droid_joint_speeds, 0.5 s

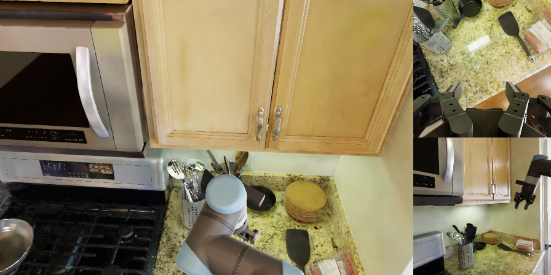R joints -205 -115 111 -109 -85 6, 431 -32 449, 40 -9 -91, -47 -87 -12, 64. Camera -117 -5 1166, 80 7 -60, 8 -100 0

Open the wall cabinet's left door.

[-0.10, 0.19, -0.10, -0.63, 0.30, -0.31, 0.43]
